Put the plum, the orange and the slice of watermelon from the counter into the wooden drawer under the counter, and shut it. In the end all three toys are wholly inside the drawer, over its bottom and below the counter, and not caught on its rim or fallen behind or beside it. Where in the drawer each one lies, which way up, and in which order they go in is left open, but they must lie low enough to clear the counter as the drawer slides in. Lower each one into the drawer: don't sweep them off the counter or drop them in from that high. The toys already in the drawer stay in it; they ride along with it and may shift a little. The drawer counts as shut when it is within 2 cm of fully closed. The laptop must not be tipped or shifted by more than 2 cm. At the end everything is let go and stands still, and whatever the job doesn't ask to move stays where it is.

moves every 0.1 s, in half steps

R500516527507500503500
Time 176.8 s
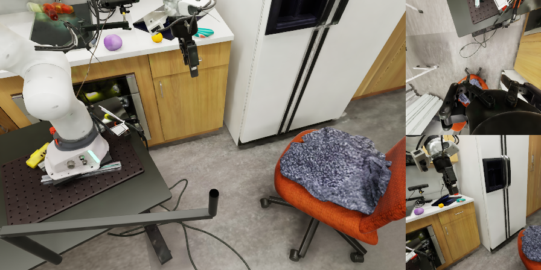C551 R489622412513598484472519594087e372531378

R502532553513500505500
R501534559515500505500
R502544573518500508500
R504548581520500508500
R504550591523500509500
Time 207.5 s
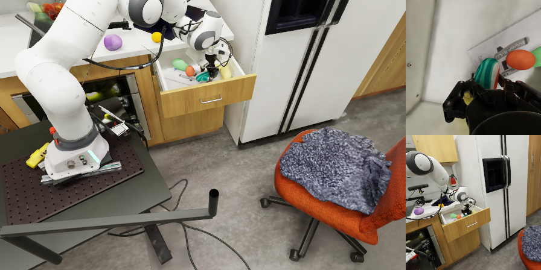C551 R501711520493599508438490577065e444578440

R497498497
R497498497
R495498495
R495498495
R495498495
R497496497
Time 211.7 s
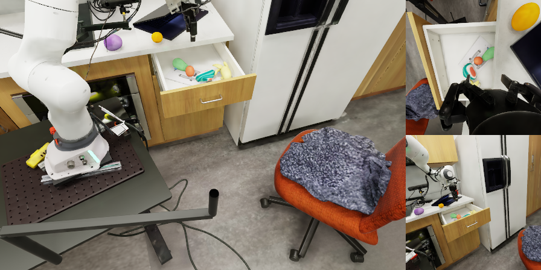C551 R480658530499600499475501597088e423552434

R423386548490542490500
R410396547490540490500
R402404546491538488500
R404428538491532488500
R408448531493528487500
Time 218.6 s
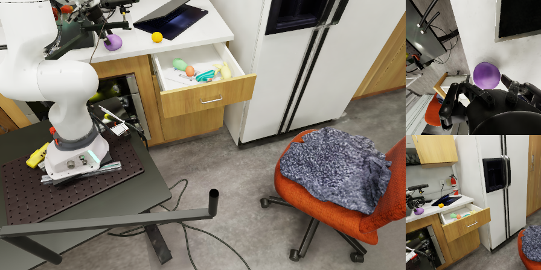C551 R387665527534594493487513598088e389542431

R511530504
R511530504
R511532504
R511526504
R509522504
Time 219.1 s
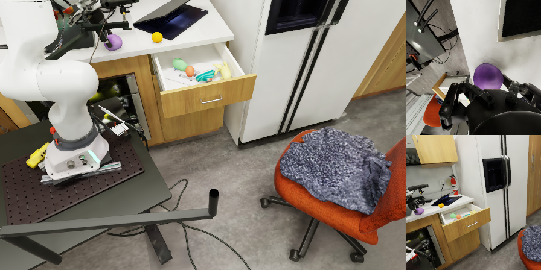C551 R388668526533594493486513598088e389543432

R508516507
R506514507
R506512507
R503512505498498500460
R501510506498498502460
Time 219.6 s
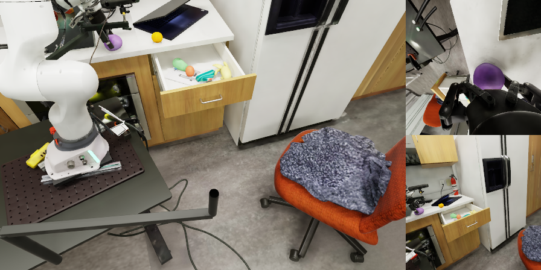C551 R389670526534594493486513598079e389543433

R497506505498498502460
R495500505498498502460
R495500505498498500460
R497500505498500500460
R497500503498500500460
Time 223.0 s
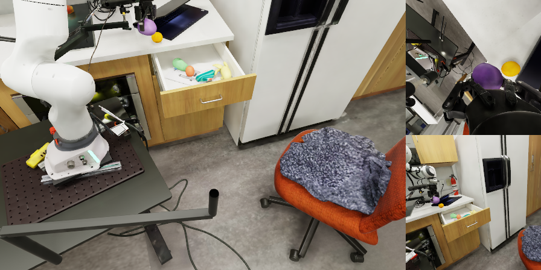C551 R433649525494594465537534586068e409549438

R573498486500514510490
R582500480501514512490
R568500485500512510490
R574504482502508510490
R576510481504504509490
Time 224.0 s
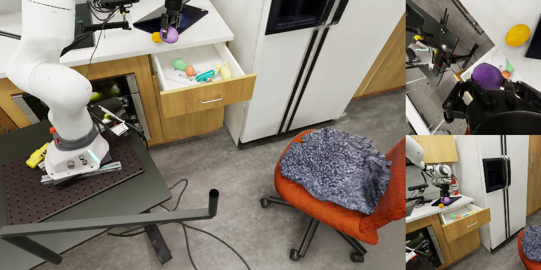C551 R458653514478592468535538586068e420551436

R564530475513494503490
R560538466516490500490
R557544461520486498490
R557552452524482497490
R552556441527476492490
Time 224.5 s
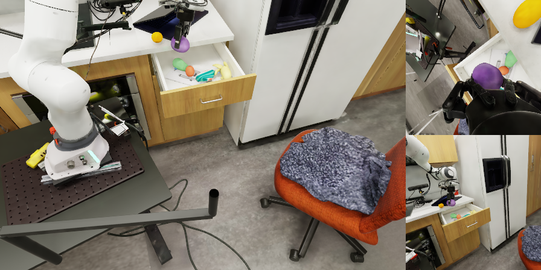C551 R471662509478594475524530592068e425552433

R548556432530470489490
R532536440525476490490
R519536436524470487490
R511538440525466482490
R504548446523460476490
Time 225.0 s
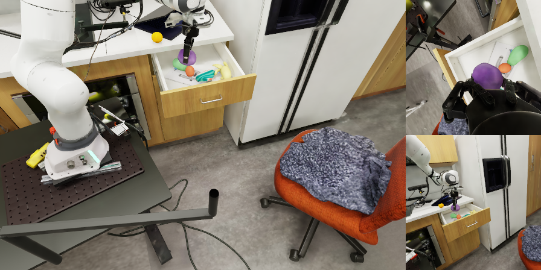C551 R478674502486598487506514599068e425548428

R498554443521456473490
R488558447516454470490
R482558455513452468490
R472562467511454467490
R466566477511454467490
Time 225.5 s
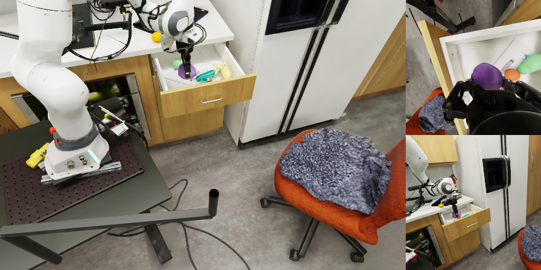C551 R477688496504600494479507598068e424546427

R469546482509466475490
R479550486506476480490
R492552490505486485490
R499554496505490487490
R500552498503494487490
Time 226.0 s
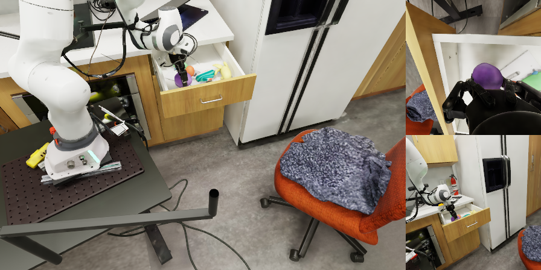C551 R473699494513599497464507593068e423549431

R498544498504496489490
R498534500504498491490
R501522504505500493490
R505516503505500493490
R507512505505502493490
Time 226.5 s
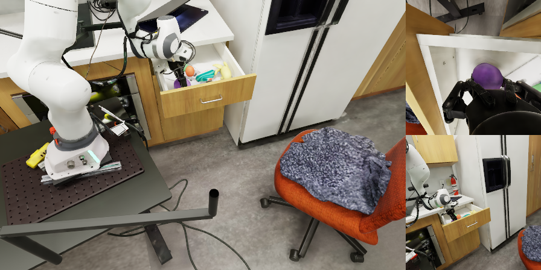C551 R471707493514599497462508592068e424553435

R510512506505502493490
R508512508505502493490
R508512508505502493490
R508506508505502493490
R508502508505502493490
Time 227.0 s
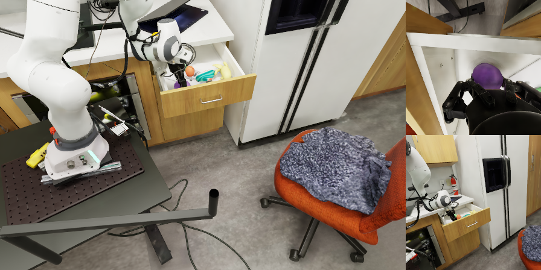C551 R472709493514599497462508592068e425555436

R508498508505502493490
R508496507505502493490
R508498507505502493490
R508498507505502493490
R505498503505502493490
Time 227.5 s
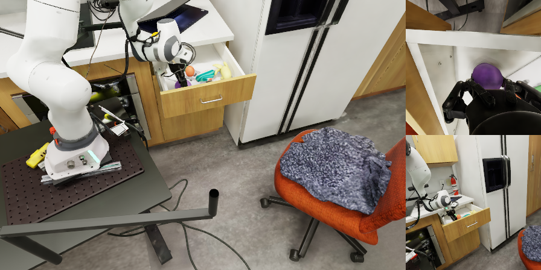C551 R473709494516599499463507593068e425555437

hold
hold
R495498495
R495498495
R496496493
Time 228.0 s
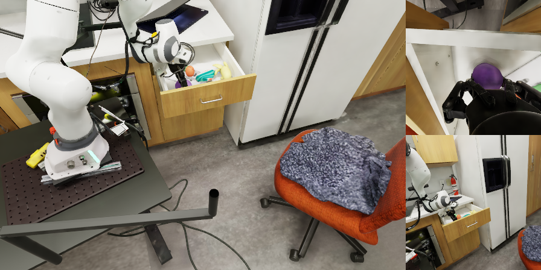C551 R473709494518598500463507593068e424555438

R497496495
R497496495
R497496495
R497496495
R497496495
R497496497
R499496496
R500496498
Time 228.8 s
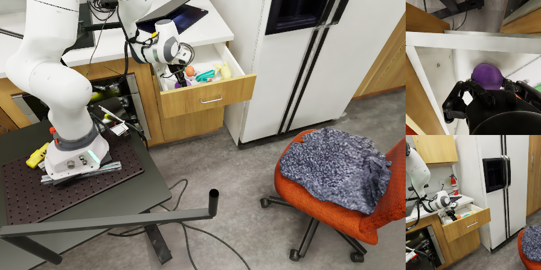C551 R472709493518598500463507593068e424555438

R500496500
R502496500
R502496502
R502496502
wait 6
R498500500498500500520
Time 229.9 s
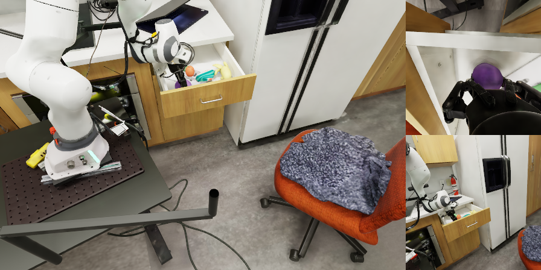C551 R473709493518598500463507593068e424555437

R498500500498500500520
R498500500498500500520
R498500502500500500514
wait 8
R496474501
R492446502
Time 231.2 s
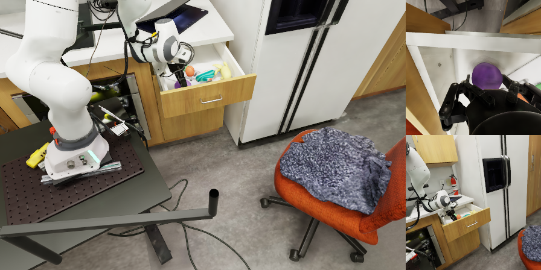C551 R473708494518598500463507593088e423553436

R484406502501502504500
R477374499504504507500
R473382498511510520500
R475402497517516531500
R479434498521518538500
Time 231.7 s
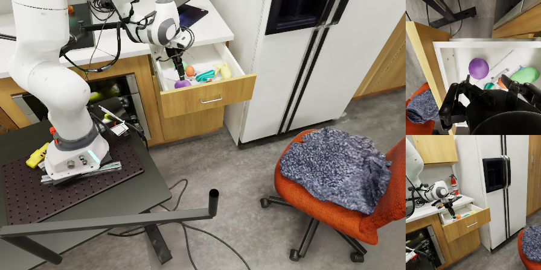C551 R469689497509600504470499595088e421544425

R486460503524520542500
R487476513522520542500
R485480524522522542500
R482476539520524543500
R481470551520524545500
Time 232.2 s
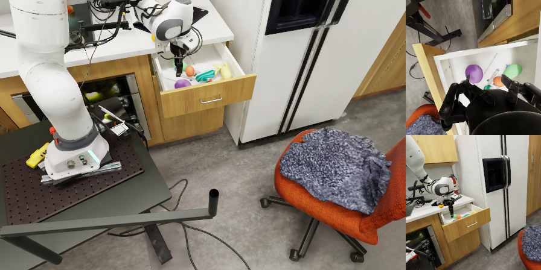C551 R465683498485598516487482598088e424542417

R480466560520524545485
R481468564520524545485
R482472567520526545485
R483476569518526545500
R484478573520526545500
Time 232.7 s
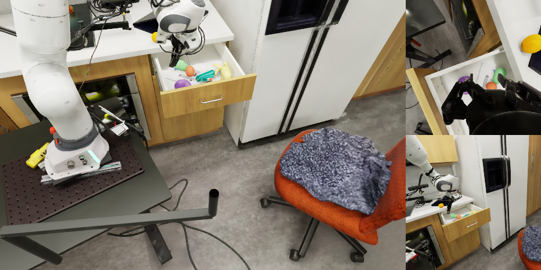C551 R459674506463589527509474596072e427542415

R486480575521528547500
R486480575521530547500
R488478574521530547500
R488478574519530547500
R488476574519532547500
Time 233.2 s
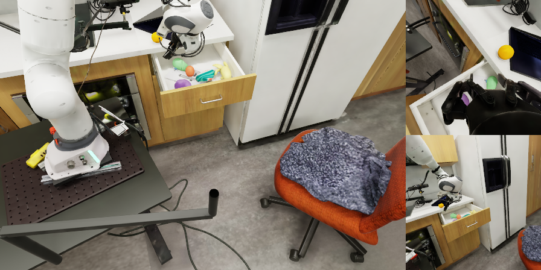C551 R453668516447573542532472590072e432545415

R488474576519532547500
R490474576519534547500
R492474574517534548500
R492474574517534548500
R494474573517534548500
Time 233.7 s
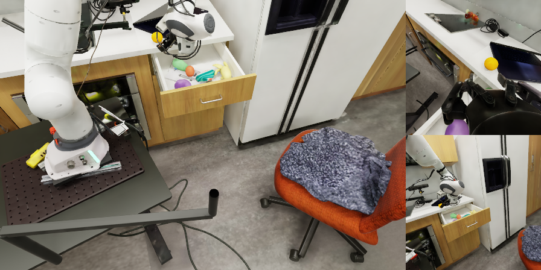C551 R447661526438553557554476581072e436547415

R494474573517536548500
R504484556512528536500
R515496540509520523500
R522502526505514513500
R526502523506512509500
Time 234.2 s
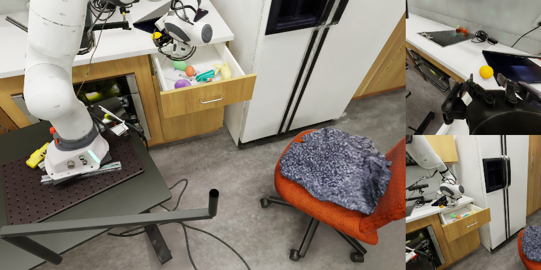C551 R444658531436541565564482574072e439550415

R523502521506510507500
R523504521506510507500
R520508518503508505500
R515510513503506503500
R508508508
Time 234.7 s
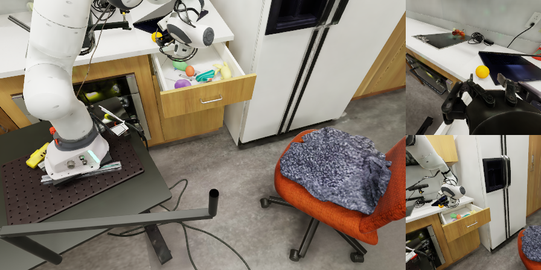C551 R447658533438537569568483571072e441551416

R503506503
hold
hold
hold
hold
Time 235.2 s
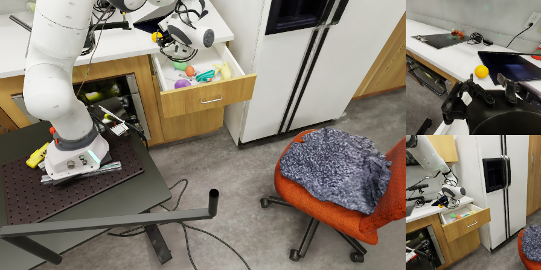C551 R447659534438537569569483571072e442553416

R499500496
R499498496
R499498496
R497498495
R484506510
R468516523
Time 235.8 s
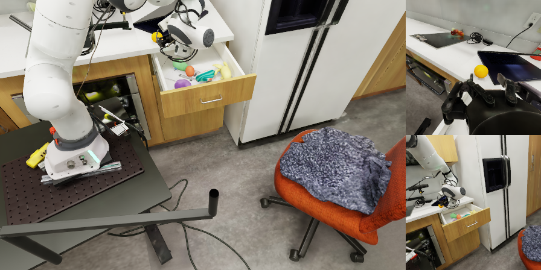C551 R447659535439537570569482570072e442553416

R456526534
R451532538
R458534532498496500500
R469534527
R479530525
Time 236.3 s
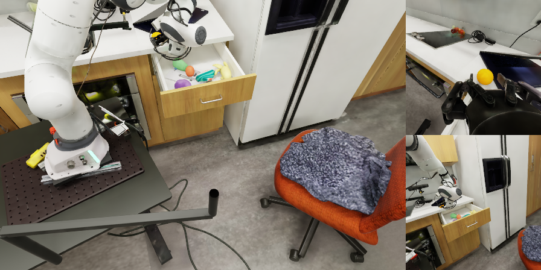C551 R439662540438539568568482572072e441553420

R487526525
R490522529
R492520528
R492520528
R492520528
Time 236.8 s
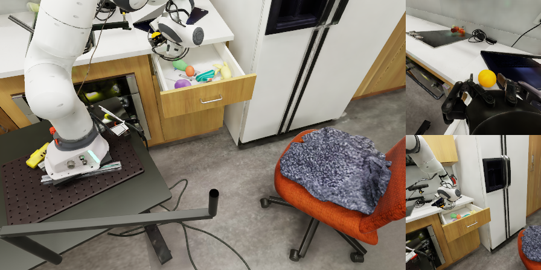C551 R437664542438539568567482572072e441555421

R492520528
R495518526
R498514521
R500512518
R502512516
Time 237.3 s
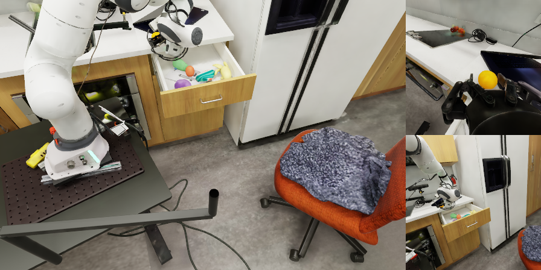C551 R435665543438539568567482572072e442556422

R502512516
R502512516500500502460
R501512514500500502460
R500510510500500502460
R501506506500500502460
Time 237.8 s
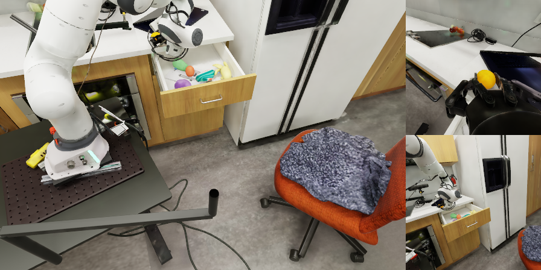C551 R436666545438538568568482571051e443558424

R502502502500500500460
R502500498500500500460
R499498496500500498460
R499498494
R499500494
R499500494
R499500494
R499498494
R499498494
R499498494
R499498494
R499498494
R499498494
R497498495
R497498495
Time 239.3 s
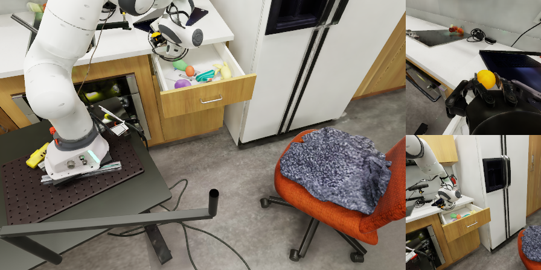C551 R436666546438538569568482571051e443558424

R497498495
hold
hold
hold
hold
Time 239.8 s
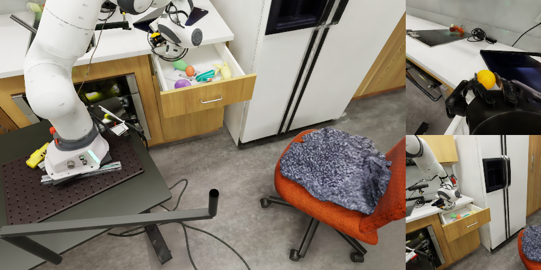C551 R436666545438539568568482571051e442557423

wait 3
R517484486
R532470468
R552466447495500497490
R562462431490500494490
R561466425484500493490
R559482423475500489490
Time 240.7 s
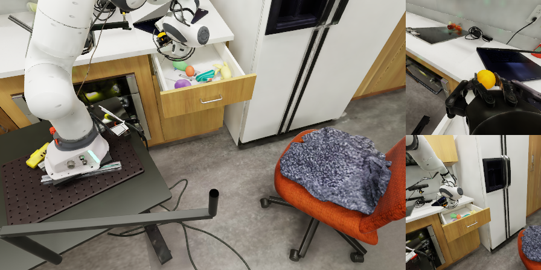C551 R447662537443543570570481569051e441553418

R559498423468500485490
R546506439470500486490
R549518442467502483490
R555532443465504481490
R549534452467504483490
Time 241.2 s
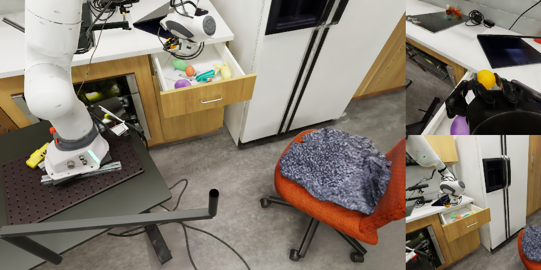C551 R458664526450559563569485570051e436547415

R553538451465506481490
R557542451465506479490
R553540453467504481490
R557542452467506481490
R561546450465506481490
